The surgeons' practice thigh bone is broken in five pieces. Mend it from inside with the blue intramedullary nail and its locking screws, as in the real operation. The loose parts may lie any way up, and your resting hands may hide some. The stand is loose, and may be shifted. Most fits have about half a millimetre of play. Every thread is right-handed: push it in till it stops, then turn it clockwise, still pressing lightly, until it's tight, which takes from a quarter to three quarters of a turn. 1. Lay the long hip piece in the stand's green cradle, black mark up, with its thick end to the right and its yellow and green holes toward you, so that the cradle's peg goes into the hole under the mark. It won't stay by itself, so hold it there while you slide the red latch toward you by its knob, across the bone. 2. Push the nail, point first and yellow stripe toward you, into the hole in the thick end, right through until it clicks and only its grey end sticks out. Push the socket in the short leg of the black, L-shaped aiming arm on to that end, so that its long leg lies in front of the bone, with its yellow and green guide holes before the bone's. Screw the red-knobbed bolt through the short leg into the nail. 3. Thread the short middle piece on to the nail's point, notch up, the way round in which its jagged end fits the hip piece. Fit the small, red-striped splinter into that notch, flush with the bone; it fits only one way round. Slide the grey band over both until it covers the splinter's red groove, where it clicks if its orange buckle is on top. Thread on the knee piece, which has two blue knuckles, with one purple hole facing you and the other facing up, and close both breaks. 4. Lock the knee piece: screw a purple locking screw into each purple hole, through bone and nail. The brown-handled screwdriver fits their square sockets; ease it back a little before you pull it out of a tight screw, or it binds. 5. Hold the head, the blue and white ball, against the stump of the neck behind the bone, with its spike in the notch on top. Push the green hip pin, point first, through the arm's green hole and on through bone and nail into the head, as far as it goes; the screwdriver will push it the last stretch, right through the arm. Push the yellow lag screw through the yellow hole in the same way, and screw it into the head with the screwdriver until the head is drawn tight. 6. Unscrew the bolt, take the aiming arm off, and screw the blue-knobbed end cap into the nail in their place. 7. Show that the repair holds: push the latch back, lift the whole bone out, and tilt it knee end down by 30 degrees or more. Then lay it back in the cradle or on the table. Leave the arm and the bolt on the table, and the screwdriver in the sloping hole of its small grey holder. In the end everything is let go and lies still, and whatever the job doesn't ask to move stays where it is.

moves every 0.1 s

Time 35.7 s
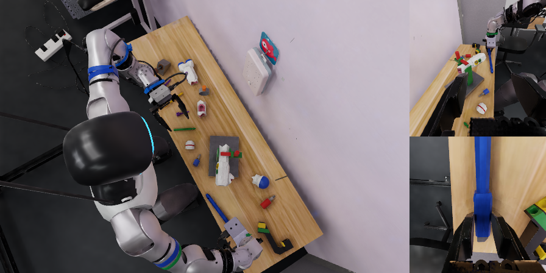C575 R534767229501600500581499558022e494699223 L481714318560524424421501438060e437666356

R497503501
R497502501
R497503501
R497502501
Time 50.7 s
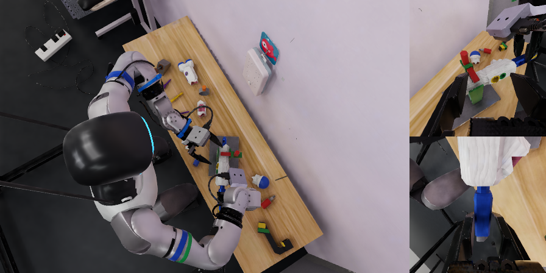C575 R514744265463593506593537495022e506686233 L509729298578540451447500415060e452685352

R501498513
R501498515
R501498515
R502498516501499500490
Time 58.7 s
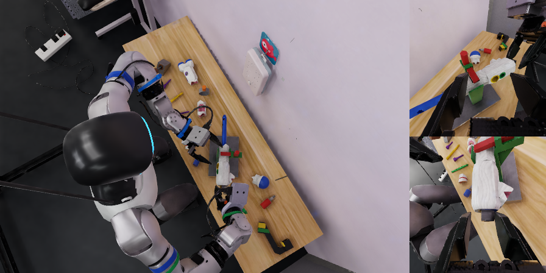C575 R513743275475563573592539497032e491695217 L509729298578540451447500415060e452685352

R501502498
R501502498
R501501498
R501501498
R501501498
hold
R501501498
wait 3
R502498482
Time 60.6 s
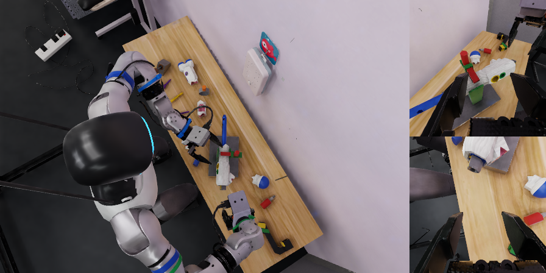C575 R524745258482589542594503534056e495688215 L509729298578540451447500415060e452685352

R520518477477469472500
R523517477477469471500
R522516478478468471500
R524514479478468471500
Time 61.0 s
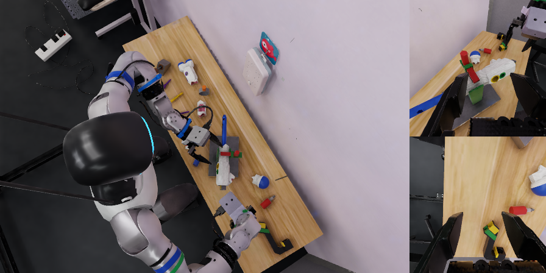C575 R531750252503599515573487567056e497686216 L509729298578540451447500415060e452685352

R525512480478468471500
R526511481479468470500
R526511482479468470500
R527509483479468470500
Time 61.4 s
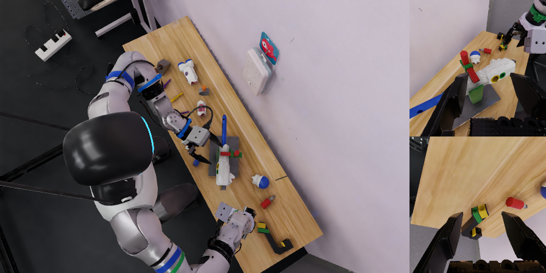C575 R539754247534594499538487591056e497687217 L509729298578540451447500415060e452685352

R526509483478468470500
R517507487485479480500
R509503492492489489500
R504500496497497496500
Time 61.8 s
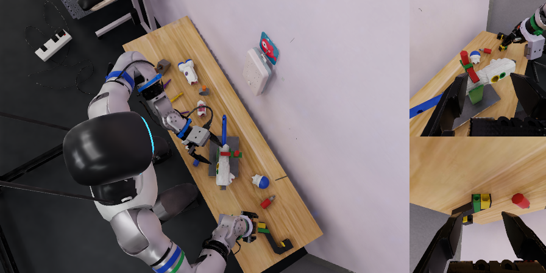C575 R544756244553585496515495599056e497688217 L509729298578540451447500415060e452685352

R502500497498499498500
R502500497
R502500498
R501500498
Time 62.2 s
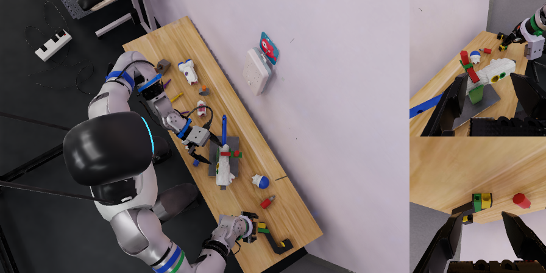C575 R544756243554584496514496599056e497688217 L509729298578540451447500415060e452685352

hold
hold
hold
hold
R507512501500499500500
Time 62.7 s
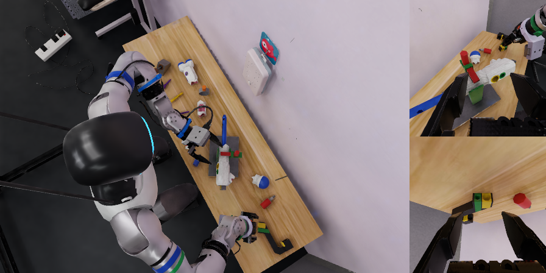C575 R544757243554584496514496599056e497689218 L509729298578540451447500415060e452685352

R513523501
R515524498
R514518494
R511514494
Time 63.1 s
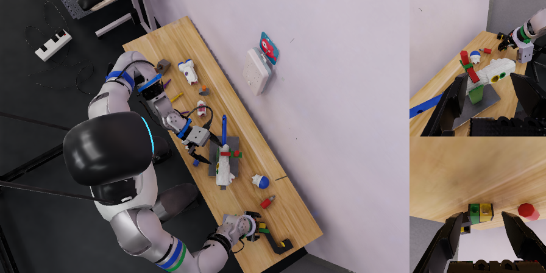C575 R548764244554584496513495599056e498694223 L509729298578540451447500415060e452685352

R510513497
R507508498
R504504498
R500502498499499501460
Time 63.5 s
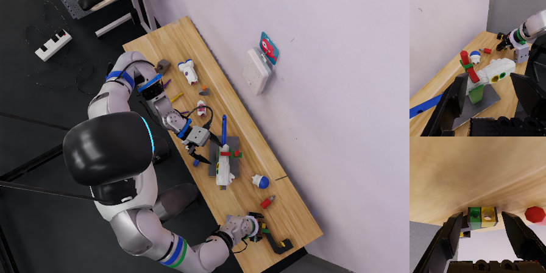C575 R550767243555584496514496599049e498695227 L509729298578540451447500415060e452685352

R499501500500499501460
R498501501500499501460
R499501501500499500465
R499501501500499500465
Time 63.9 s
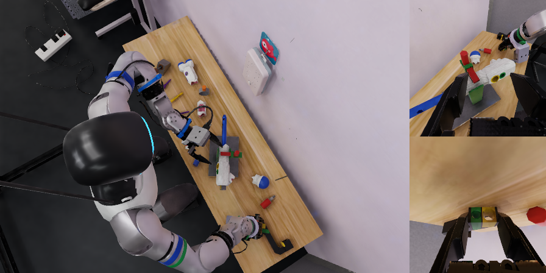C575 R551767243555584496513496599036e499695227 L509729298578540451447500415060e452685352

R499501501500499500465
hold
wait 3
R497489502 L491494519502495504500
R495476502500500501490 L481489537503490507500
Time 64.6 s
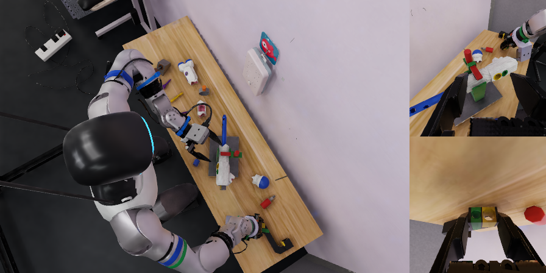C575 R550765243554584496511497599036e498694225 L508728302578543455450502414060e449682353

R477464511500504503490 L473485549504486510500
R462457520500508504490 L471483545502486510500
R449454535502509504490 L472480544501486510500
R444455538502509505490 L472481542500487510500
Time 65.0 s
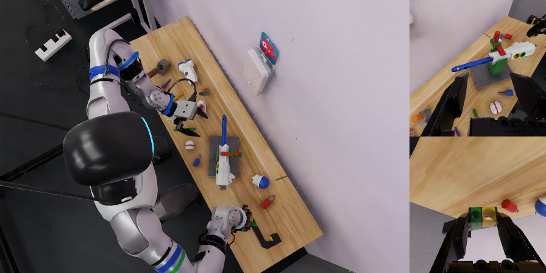C575 R535752250549587491517500599036e498688219 L498722321579555473466503406060e438665355

R444455536501510506490 L472483545501486510500
R445455533500511506490 L471484544501486510500
R445456535500512506490 L481491526500491507500
R445457535500513507490 L491497511499495504500
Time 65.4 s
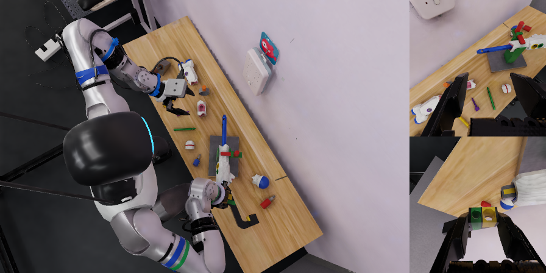C575 R518734269545589493524495597036e504686229 L490716335577563485478504402060e430650351

R438475524493520516490 L497502499497499502500
R434496510486528524490 L498502501
R472516520488534523490 L498502502
R503532533492535522490 L498502503
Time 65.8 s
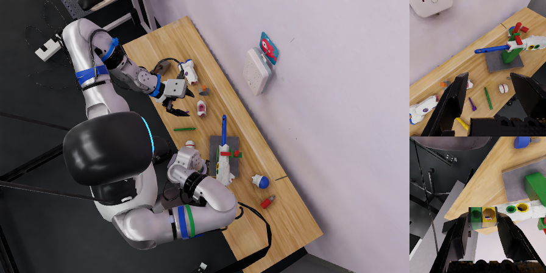C575 R502734278519595475548514586036e509676257 L490716334576563484479501402060e430650351

R514528530496525516490 L498502502
R509510529500511508490e494500518 L498502502
R504498519501503502490e498489516 L499502502
R500497512 L499501502
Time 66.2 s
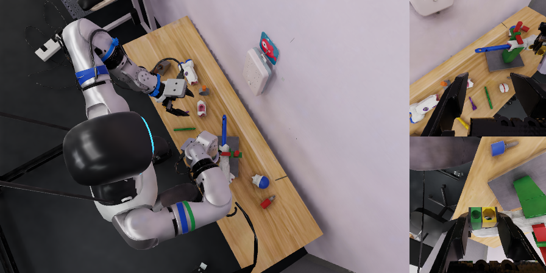C575 R505740287506596471558520579036e507680261 L489716334576563485479501402060e430650351

R499499504
R499498503
R500497502
R499497502
R499497502
R500497502
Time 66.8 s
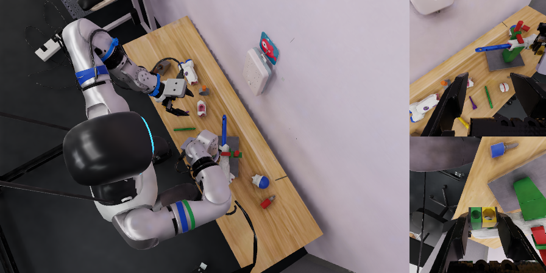C575 R505740287506595471559520578036e507680262 L489717334576564485479501402060e430650351

R500497502
R499498502
R499498502
hold
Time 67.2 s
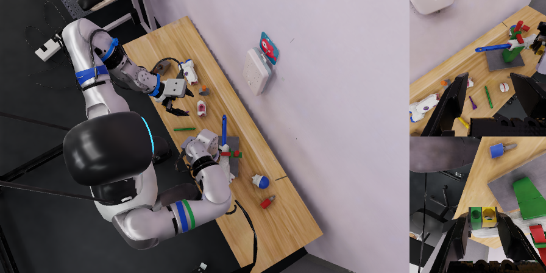C575 R505739288505596471559520578036e507679262 L489717335576564485479501402060e430650351

hold
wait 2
R500499502501500501490
R500499504501499502490
R500498506
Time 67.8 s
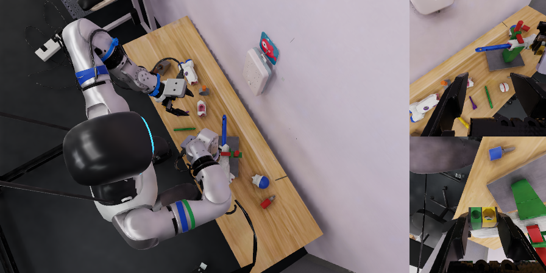C575 R505739288504596472559521578036e507679263 L489717335576564485479501402060e430650351

R500498506500499502490
R500499507e499489509
R500500506e498488510
R500501505
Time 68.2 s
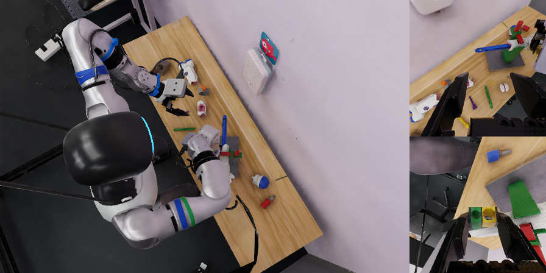C575 R505738290502596471559523578036e506676265 L489717335576564485479501402060e430650351

R500503507
R501501510
R502501512502498499490
R502500511503497498490
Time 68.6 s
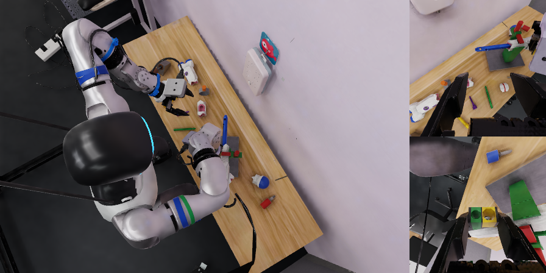C575 R505739291500595468561525575036e505676267 L489717335576564485479501402060e430650351

R502500510504496498490e498494505
R501500510504495498490e499494505
R501500510504495498490
R501500509504496498490
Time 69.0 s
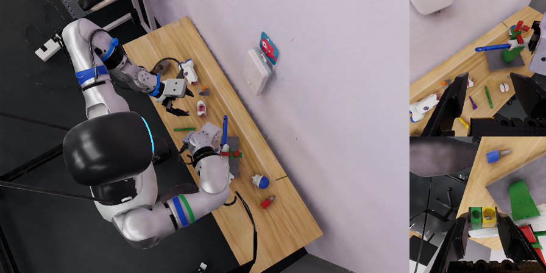C575 R505738291500595468561525575036e505675267 L489717335576564485479501402060e430650351

R502500510504496498490
R502500510504496498490
R502500509504496498490
R501500509504496499490
R501500510504496499490
R502500510504496499490
R501500510504496498490
R501500509505496498490
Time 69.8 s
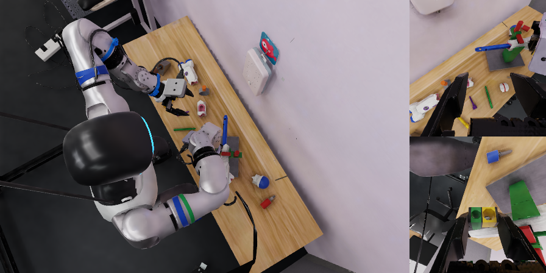C575 R505738291500595468561525575036e505675268 L489717335576564485479501402060e430650351

R501500509505496498490
R501500510504496498490
R502500510504496498490
R502500510504496499490
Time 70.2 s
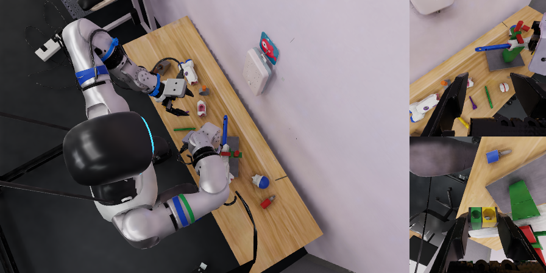C575 R505739291500595468561525575036e505675268 L489717335576564485479501402060e430650351

R501500509504496499490
R501500510504496499490
R502500510504496498490
R502500510505496498490
R501500507505496498490
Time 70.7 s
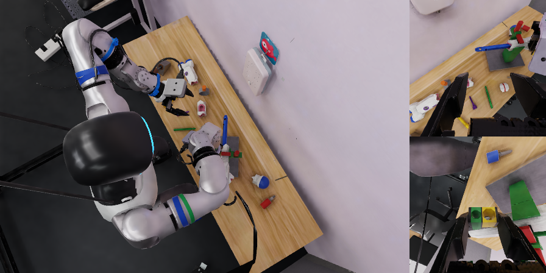C575 R505739291500595468561525575036e505675267 L489717335576564485479501402060e430650351

R501500505505496498490
R500500504505496498490
R500501502504496498490
R500501501504497498490
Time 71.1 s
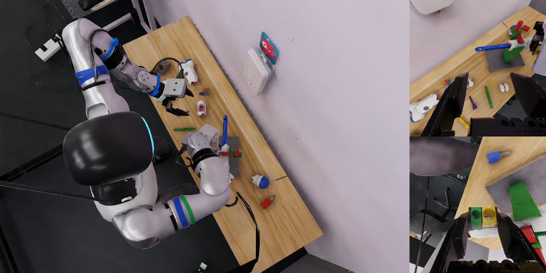C575 R504739290502596470559523578036e506675266 L489717335576564485479501402060e430650351

R501501499503497498490
R501501497502498498490
R501501496
R501501497
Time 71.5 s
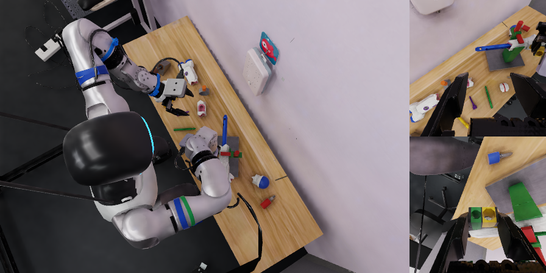C575 R504738290504596473557520580036e507674265 L489717335576564485479501402060e430650351

R502502498
R502502498
R502502499e500497501
R502501499e500496501
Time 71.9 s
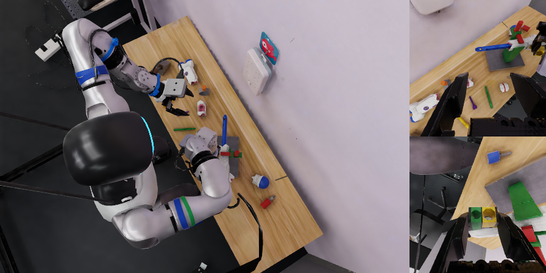C575 R504739290505596473557519580036e507674265 L489717335576564485479501402060e430650351

R501502498
R501501498
R501501499
hold
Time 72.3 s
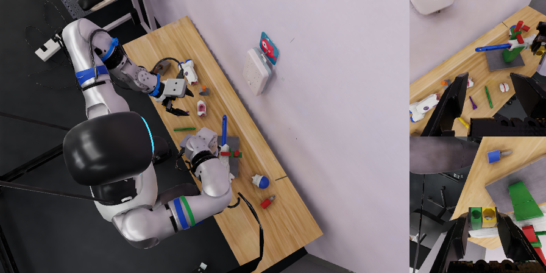C575 R504739289505596473557519580036e507674265 L489717335576564485479501402060e430650351

hold
hold
hold
hold
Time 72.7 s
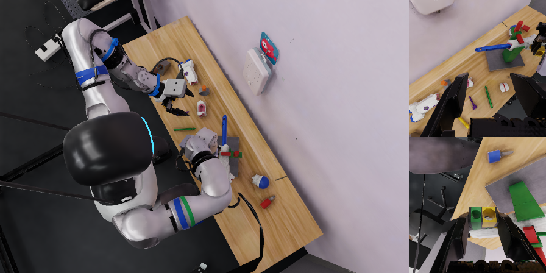C575 R504739289505596473557520580036e507674266 L489717335576564485479501402060e430650351

R500499502500501500490
R500499504500503500490
R500499506
R500499507
R500499508
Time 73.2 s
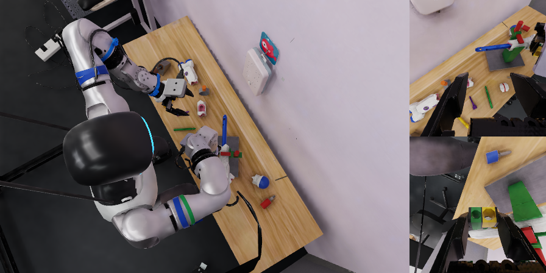C575 R504739290504596472559521578036e506674267 L489717335576564485479501402060e430650351

R500498509
R501498511
R501498513502498500490
R501498512503497499490
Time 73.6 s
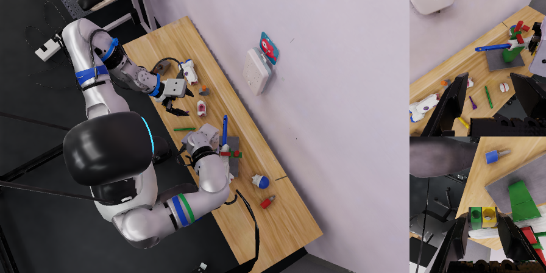C575 R504739291502595469562523575036e505674268 L489717335576564485479501402060e430650351

R501498511504497499490
R500498511504496499490
R501498511504496499490
R500498510504496499490
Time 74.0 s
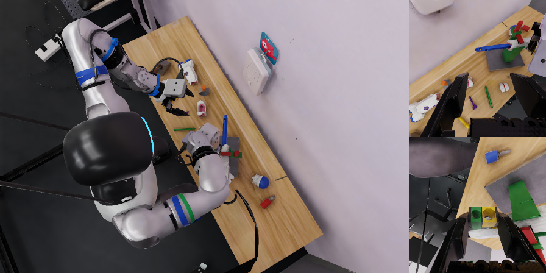C575 R505739291501595469562524575036e505674268 L489717335576564485479501402060e430650351

R500498510504496498490
R501498510504497498490
R501499510504497498490
R501499510504497498490
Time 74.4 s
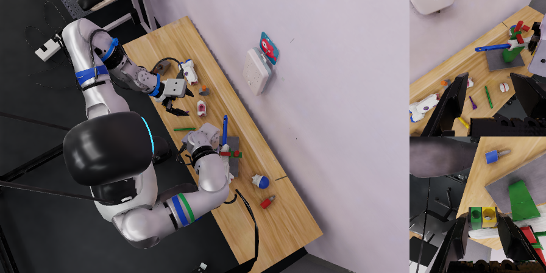C575 R504739291502595469562524575036e505674268 L489717335576564485479501402060e430650351

R501499510504497499490
R501499510504497499490
R501499510504496499490
R500498509504496499490
R500499509504496499490
R500499507504496499490
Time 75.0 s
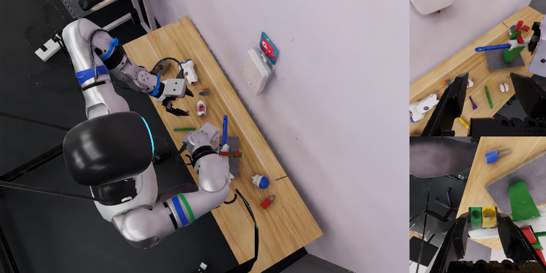C575 R504739291502595469562524575036e505674268 L489717335576564485479501402060e430650351

R500498504504497498490
R500498502503497499490
R499498500502497499490
R499498498
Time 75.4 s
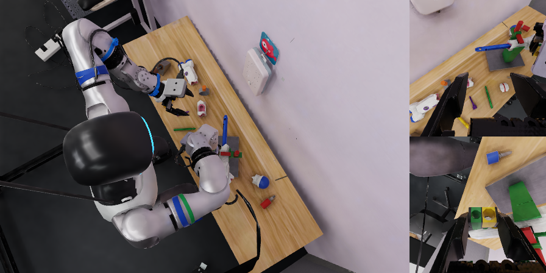C575 R504739290503595470559522577036e506674267 L489717335576564485479501402060e430650351

R499499496
R500499496
R501499497
R501499498
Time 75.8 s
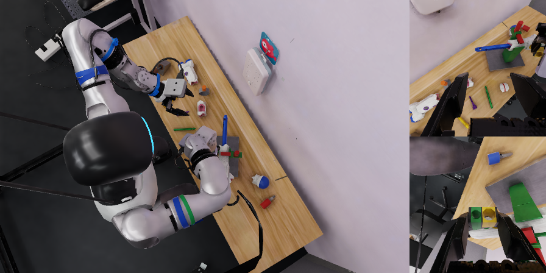C575 R504739290504596472558520579036e506674267 L489717335576564485479501402060e430650351

hold
R501499498
R501499498
hold
hold
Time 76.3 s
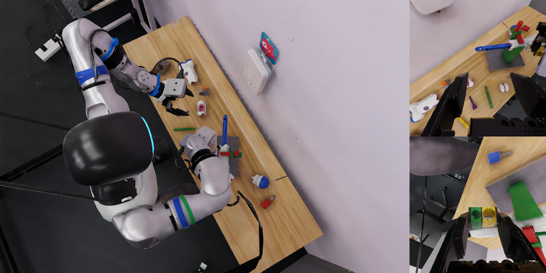C575 R504739290504596472558521579036e506674266 L489717335576564485479501402060e430650351

hold
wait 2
R502501501
R503502501502501499490
R502502501
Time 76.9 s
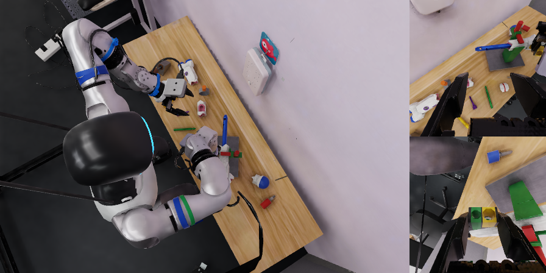C575 R504739290504596473559520578036e506674266 L489717335576564485479501402060e430650351

R501502501
R499501503
R499501505
R499501506
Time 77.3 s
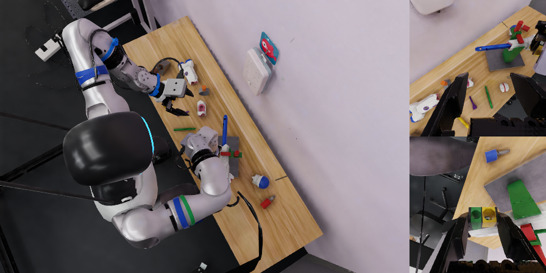C575 R505739290505596473560519578036e506674266 L489717335576564485479501402060e430650351

R499501508
R500501510
R500500512
R500500511502497500490
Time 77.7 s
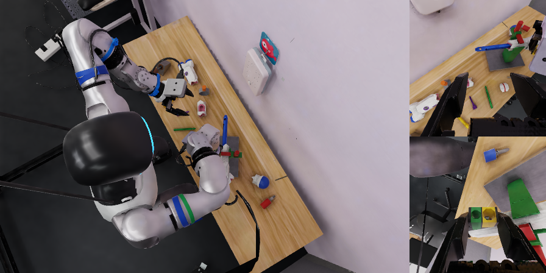C575 R505739291503595470562522575036e505674267 L489717335576564485479501402060e430650351

R500500510503496500490
R499500510504496499490
R499500510504496499490
R499500510504496499490
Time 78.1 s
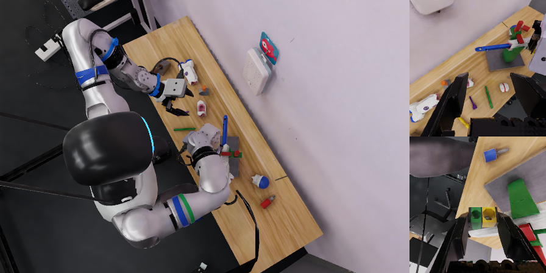C575 R505739291502595470562522575036e505674268 L489717335576564485479501402060e430650351

R500500510504496499490
R500500509504496499490
R500500509504496499490
R500500509504497499490
R500500509504497499490
R500500509504497499490
R500500509504497499490
R500500509504497499490
R500500507503496499490
R499501504503496499490
R499501502503496499490
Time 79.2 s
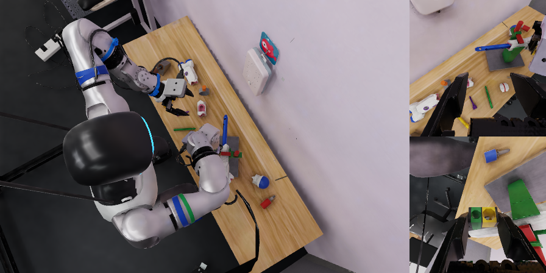C575 R505739291503595470562522576036e505674268 L489717335576564485479501402060e430650351

R499501501503496499490
R499501499503497499490
R499501497502497499490
R499502496
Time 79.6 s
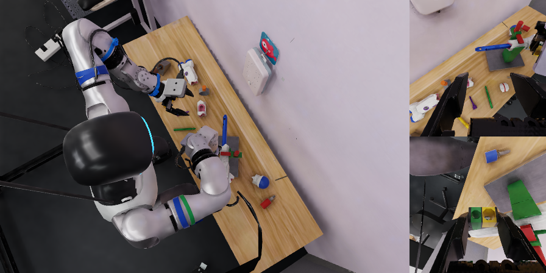C575 R504739290505596473559519578036e506674266 L489717335576564485479501402060e430650351

R499502494
R500502495
R499502496
R499502496
